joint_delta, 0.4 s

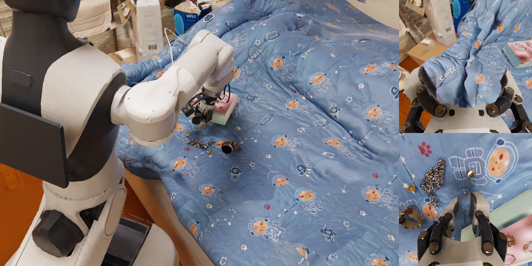R joints 6 -81 -74 -54 -75 -37 -50, 453 -176 41, -26 22 -94, 64 77 0, 19. L joints 112 -81 -89 -123 78 -4 -26, 456 230 216, 95 -17 -25, -17 -99 3, 126. Camera -601 -613 1041, 68 28 -67, 38 -93 0

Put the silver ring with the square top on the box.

R474493499526492509492499
